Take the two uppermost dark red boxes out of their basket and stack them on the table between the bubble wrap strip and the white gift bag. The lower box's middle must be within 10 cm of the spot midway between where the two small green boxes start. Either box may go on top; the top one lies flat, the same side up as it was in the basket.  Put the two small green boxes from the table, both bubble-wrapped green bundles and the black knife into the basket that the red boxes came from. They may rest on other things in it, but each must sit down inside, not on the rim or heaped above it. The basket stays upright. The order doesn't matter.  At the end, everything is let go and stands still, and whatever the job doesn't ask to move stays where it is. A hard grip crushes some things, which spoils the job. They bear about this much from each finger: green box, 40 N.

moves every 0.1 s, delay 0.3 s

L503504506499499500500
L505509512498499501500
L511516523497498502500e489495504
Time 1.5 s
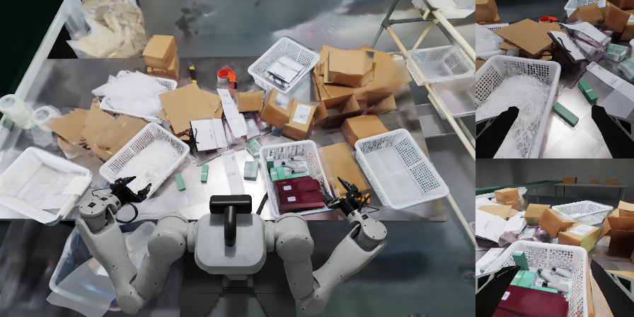C562 R595760360466528590594501535082e561771252 L395758361533558575591501459083e406761253

L514522532495497501500e485497511
L520527533493498501500
L519525536494497502500
L521524535495498502500
L523531529492498503500
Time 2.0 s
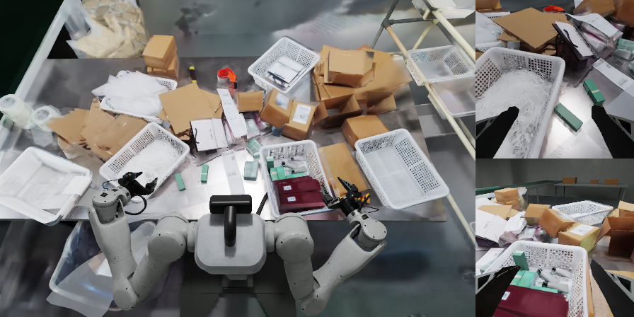C562 R595760360466528590594501535082e561771252 L398766371528564572593500464083e401759256

L525533526492497502500
L527533525492497502500
L529530523492497502500e476487540
L530528522492497503500e482494544
L531526518491497503491
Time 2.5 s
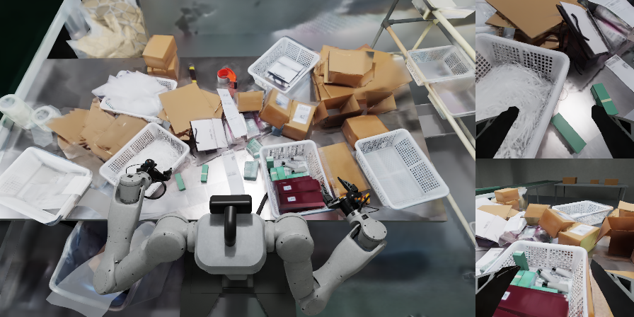C562 R595760360466528590594501535082e561771252 L409781388520571567596499472083e387751267

L532522516491496502491
L533520514491495502487e502510549
L534519513491495501491e509515548
L534518510492496501488
L537518508492496501492
